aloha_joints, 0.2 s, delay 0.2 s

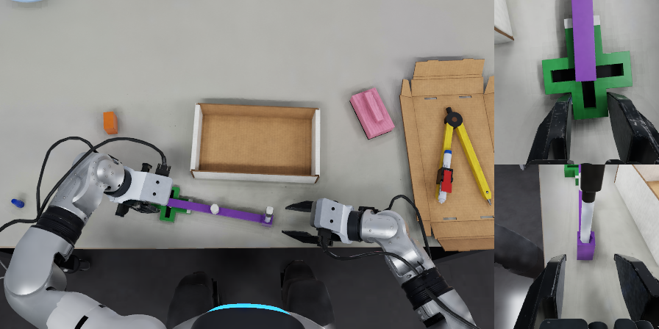R joints -8 -53 28 -11 29 4 53, 222 -65 47, 13 89 -44, 99 -14 1, 39. L joints -45 69 -57 11 -16 0 -72, 256 178 16, -8 -42 -90, -98 18 0, 26. Camera 60 6 938, 28 1 -96, 3 -100 0
[-0.784, 1.202, -0.997, 0.188, -0.280, -0.008, -1.257, 0.32, -0.141, -0.923, 0.490, -0.194, 0.508, 0.067, 0.933, 0.47]

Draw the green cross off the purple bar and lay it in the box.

[-0.784, 1.202, -0.998, 0.188, -0.280, -0.008, -1.257, 0.00, -0.163, -0.833, 0.567, -0.168, 0.432, 0.082, 0.861, 0.46]
